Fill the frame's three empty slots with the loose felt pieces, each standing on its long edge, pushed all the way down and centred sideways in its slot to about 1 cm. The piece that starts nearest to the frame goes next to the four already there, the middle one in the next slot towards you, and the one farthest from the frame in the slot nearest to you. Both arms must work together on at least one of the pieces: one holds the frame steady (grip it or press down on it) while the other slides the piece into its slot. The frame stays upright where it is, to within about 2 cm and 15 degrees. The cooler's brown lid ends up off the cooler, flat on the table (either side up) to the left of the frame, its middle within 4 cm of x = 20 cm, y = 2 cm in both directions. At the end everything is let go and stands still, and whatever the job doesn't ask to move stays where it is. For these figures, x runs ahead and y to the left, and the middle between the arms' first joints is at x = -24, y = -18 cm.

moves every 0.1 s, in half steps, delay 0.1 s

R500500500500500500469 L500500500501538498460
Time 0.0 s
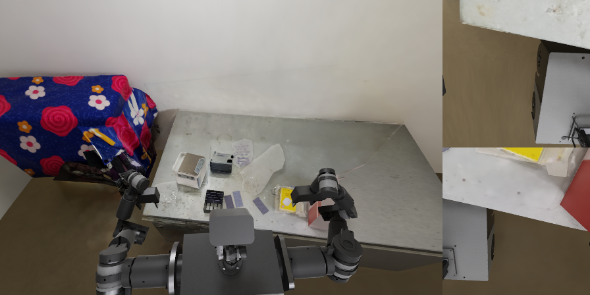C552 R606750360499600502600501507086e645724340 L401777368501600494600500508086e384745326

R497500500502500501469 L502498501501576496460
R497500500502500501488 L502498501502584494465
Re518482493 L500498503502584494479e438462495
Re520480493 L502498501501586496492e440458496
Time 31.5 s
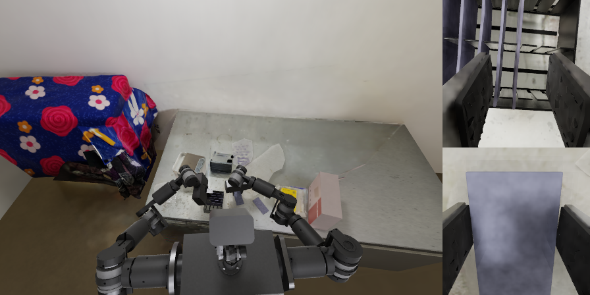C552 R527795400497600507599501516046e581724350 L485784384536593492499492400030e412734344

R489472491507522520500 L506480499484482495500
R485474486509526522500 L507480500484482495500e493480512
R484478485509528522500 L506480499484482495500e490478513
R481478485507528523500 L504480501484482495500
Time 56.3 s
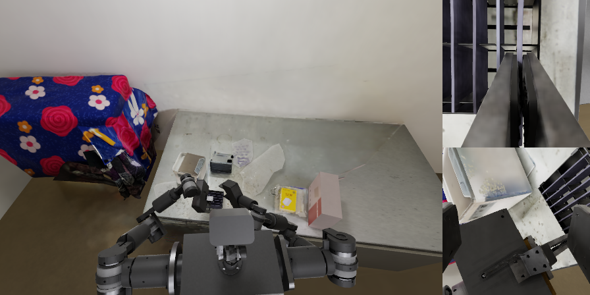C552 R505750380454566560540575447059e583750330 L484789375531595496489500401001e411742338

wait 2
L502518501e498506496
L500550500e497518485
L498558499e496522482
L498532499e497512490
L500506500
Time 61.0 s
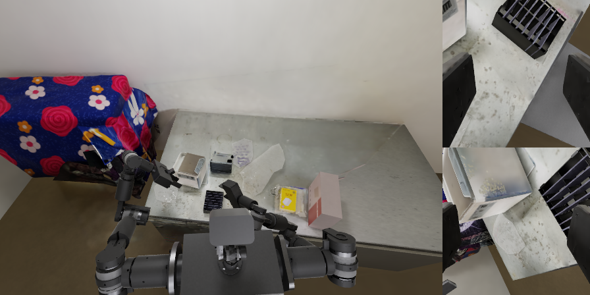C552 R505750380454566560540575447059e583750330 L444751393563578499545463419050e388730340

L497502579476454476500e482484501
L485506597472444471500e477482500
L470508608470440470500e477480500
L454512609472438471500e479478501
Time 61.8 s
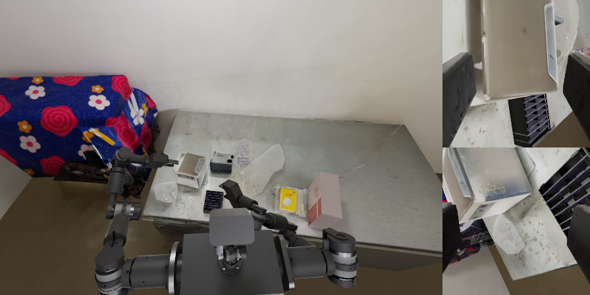C552 R505750380454566560540575447059e583750330 L432756428577557528563424481050e381723341

L498500503
hold
hold
hold
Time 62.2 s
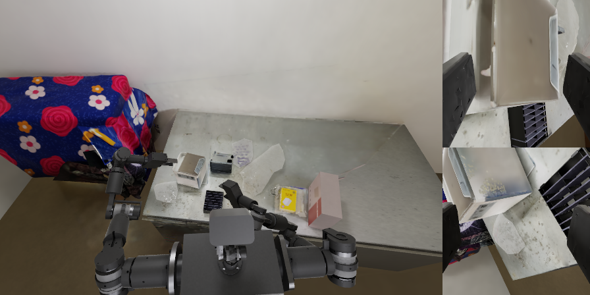C552 R505750380454566560540575447059e583750330 L432755428577557528563424483050e382725340

L524526506e513516500
L571570512500496500500e538548494
L584578509500494500500e541556489
L544542501e522532491
L507510500
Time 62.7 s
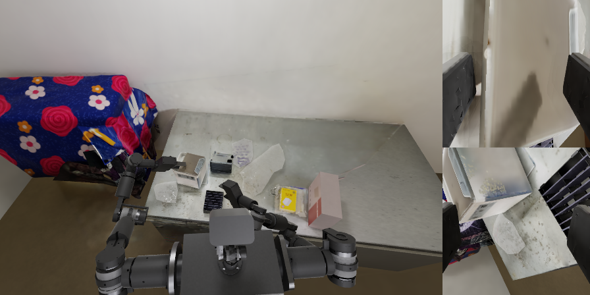C552 R505750380454566560540575447059e583750330 L444767430576557530563424484050e387730340

L500500500
hold
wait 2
L493490502499500492460
L485480503497500485460
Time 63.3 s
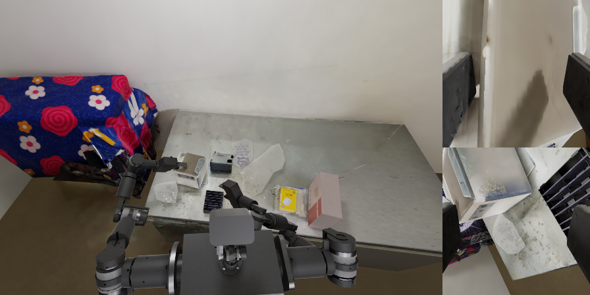C552 R505750380454566560540575447059e583750330 L444767430577555531561423484029e387730340

L490472503495500481471
L496466502496500479481
L507456498496500482485
L515446497495500484487
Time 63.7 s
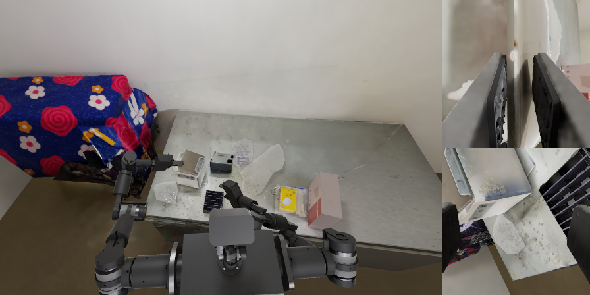C552 R505750380454566560540575447059e583750330 L443759431585544530549414488011e387726341

L515434497497500490490
L510424497500500497493
L504454498502500501494
L500488500502500501494
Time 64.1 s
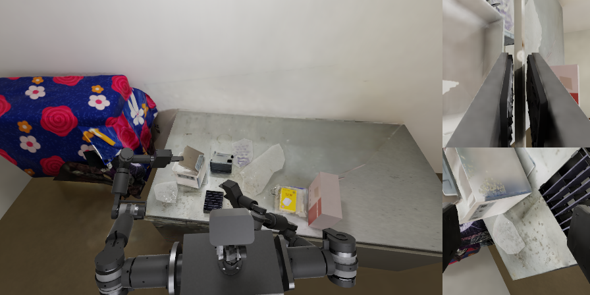C552 R505750380454566560540575447059e583750330 L445745430586541529546412488007e386725342

L500502500500500500494
hold
hold
hold
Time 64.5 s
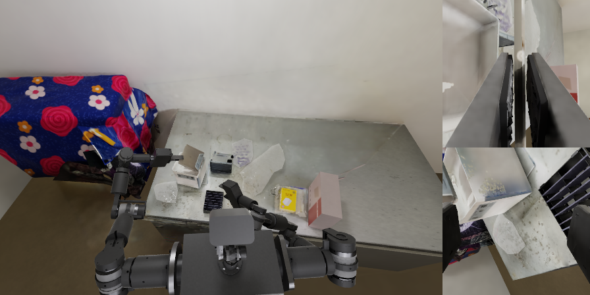C552 R505750380454566560540575447059e583750330 L445746430586541529546412488007e386726342

L500500497e498502499
L497500490e496512492
L493500482500500497494e492524484
L492500471501498496494e487536475
L489500461e481546463
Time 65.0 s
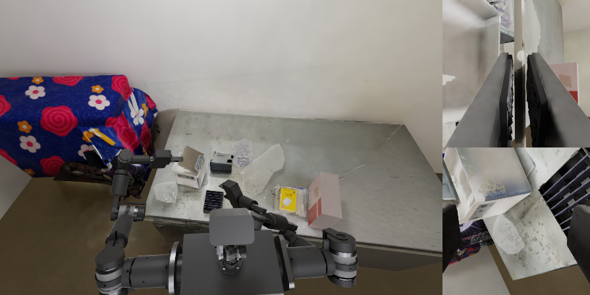C552 R505750380454566560540575447059e583750330 L444746427587540529545411488007e384730338

L486504449500500497494e480550457
L488504437e479552449
L489504429e478554440
L493504421e479552436
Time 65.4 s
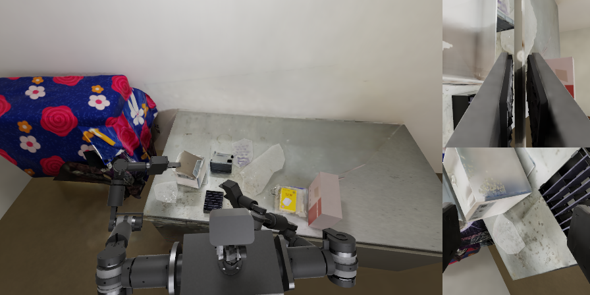C552 R505750380454566560540575447059e583750330 L442746414587539530544411489007e380740328

L495502415e479548433
L497504412e480540434
L500504414500502503494e481532440
L503504421499504504494e485524448
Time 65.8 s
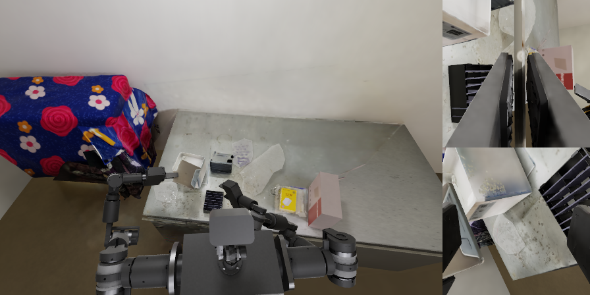C552 R505750380454566560540575447059e583750330 L442746396587540529544411488007e376748316

L504504432499504504494e487518457
L505502448e490512467
L503502470e495506481
L501502488e498502493
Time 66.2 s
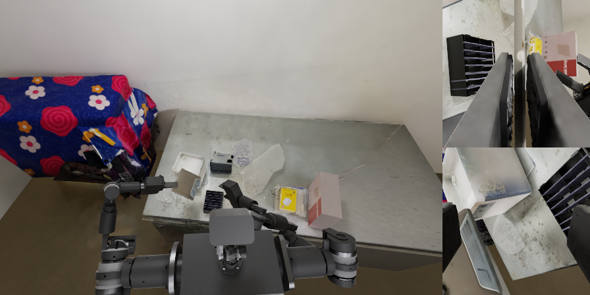C552 R505750380454566560540575447059e583750330 L442746386587541527546412488007e374751309

hold
hold
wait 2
L500510503e500500500
L499538512e508508493
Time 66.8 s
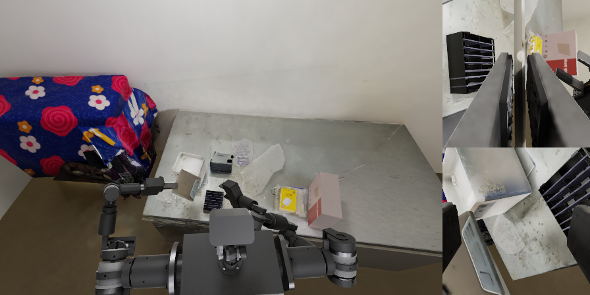C552 R505750380454566560540575447059e583750330 L442747386587541528546412488007e375752307

L497578518e518518483
L498612516500500497494e524526476
L500634507e527530468
L501644496e528528466
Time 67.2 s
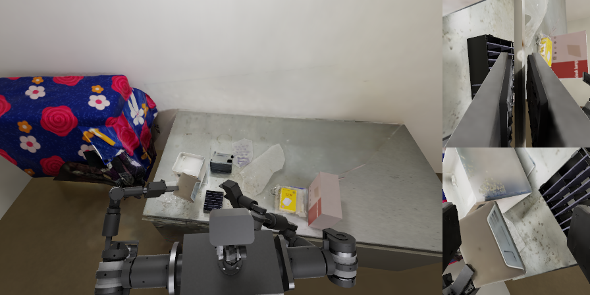C552 R505750380454566560540575447059e583750330 L441768389587540528545412487007e378756303

L502638484499500502494e527524468
L504616478e521520473
L503572482e513512483
L503528492e505504494
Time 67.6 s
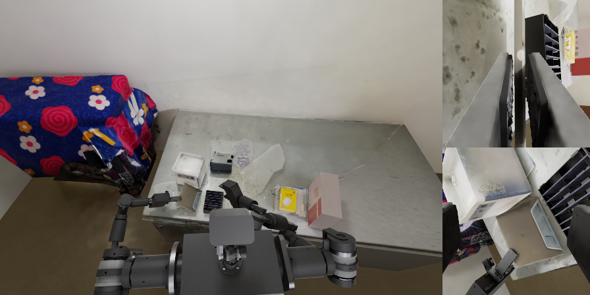C552 R505750380454566560540575447059e583750330 L441793385587541527546412488007e382760298

L501504498
hold
hold
hold
L500502500499500502540
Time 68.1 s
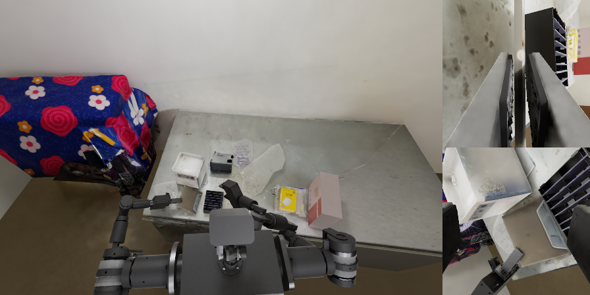C552 R505750380454566560540575447059e583750330 L441793385587541528546412488007e383760297

L500506500499500502540
L500508500500500500540
L500508500500500500534
L500508500500500500522
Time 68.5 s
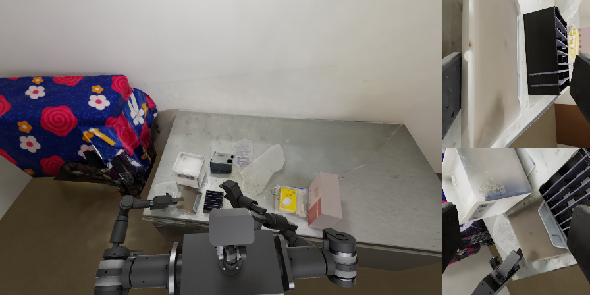C552 R505750380454566560540575447059e583750330 L441794385587542527546412488075e383760297

L500508500500500500505
L500508500
L500508500
L490504503
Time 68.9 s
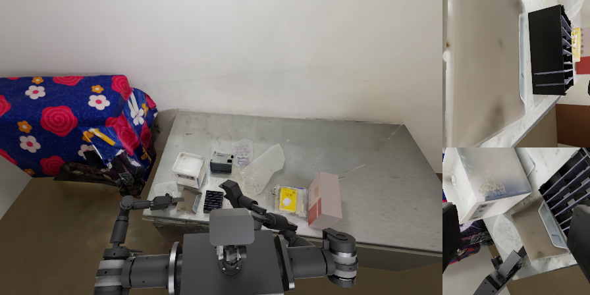C552 R505750380454566560540575447059e583750330 L441796385587542527546412488080e383760297

L482500507
L477500507
L477500507
L463470509
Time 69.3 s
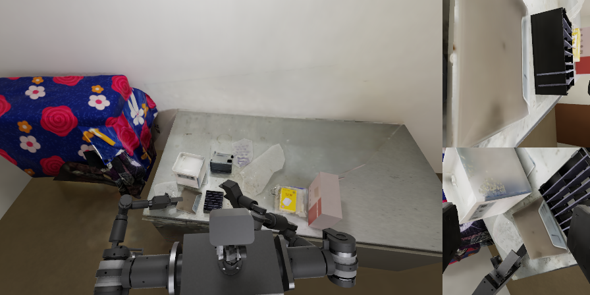C552 R505750380454566560540575447059e583750330 L438796386587541527546412487080e381759299

L448440515
L452420513
L461410511
L480446507
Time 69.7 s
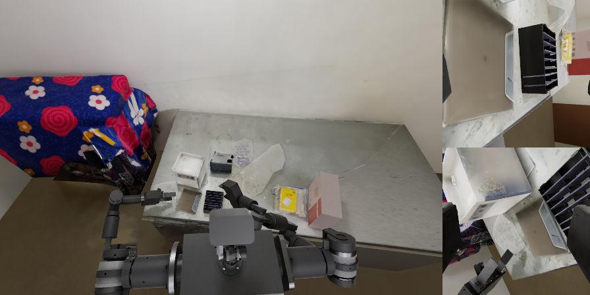C552 R505750380454566560540575447059e583750330 L429781389587541527545412488080e376755302

L493486502
hold
hold
hold
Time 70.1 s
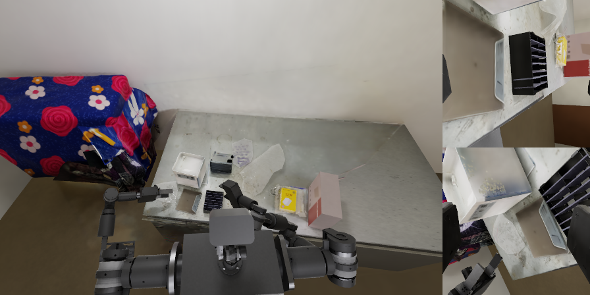C552 R505750380454566560540575447059e583750330 L427778390587541528546412487080e374753303

hold
hold
hold
hold
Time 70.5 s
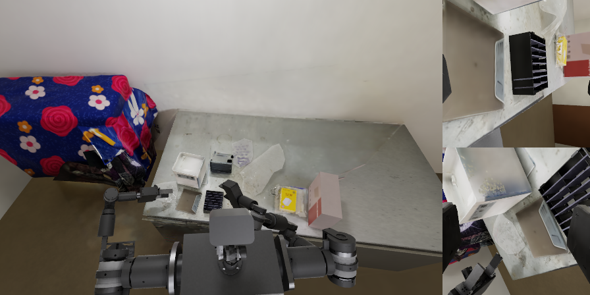C552 R505750380454566560540575447059e583750330 L427778390587541528546412487080e374753303

hold
hold
hold
hold
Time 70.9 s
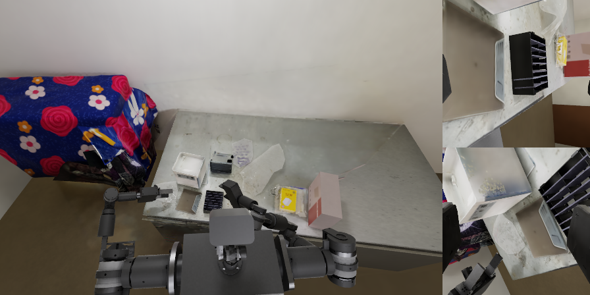C552 R505750380454566560540575447059e583750330 L427778390587541528546412487080e374753303

hold
hold
hold
hold
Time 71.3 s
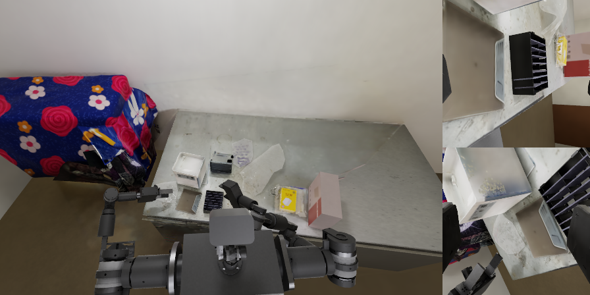C552 R505750380454566560540575447059e583750330 L427778390587541528546412487080e374753303

done
